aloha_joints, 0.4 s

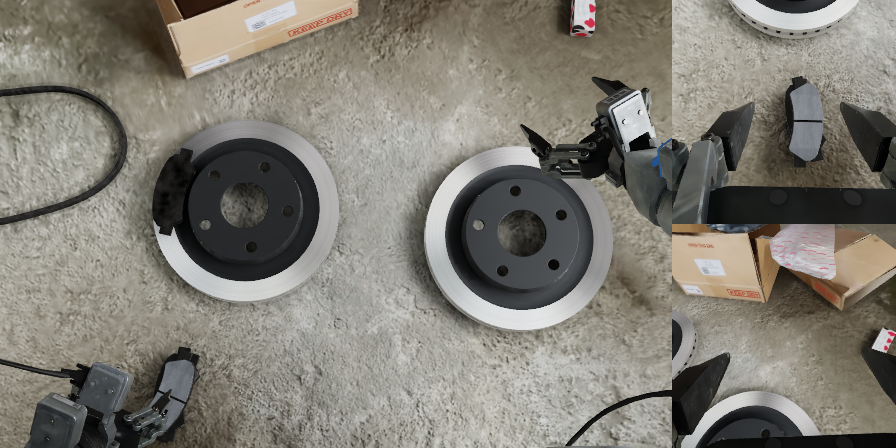R joints -95 57 40 106 26 -19 -15, 423 -332 231, 79 22 -57, 26 -96 0, 101. L joints 86 -25 -1 -111 -40 23 2, 275 222 137, 38 -38 -85, -65 -76 5, 68. Camera 135 28 1331, 20 -7 -98, -31 -95 0
[1.506, -0.439, -0.013, -1.943, -0.694, 0.409, 0.043, 0.67, -1.652, 0.995, 0.696, 1.852, 0.455, -0.335, -0.266, 1.00]

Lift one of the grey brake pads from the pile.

[1.568, -0.412, 0.003, -1.959, -0.653, 0.368, 0.004, 0.67, -1.652, 0.995, 0.696, 1.852, 0.455, -0.335, -0.266, 1.00]
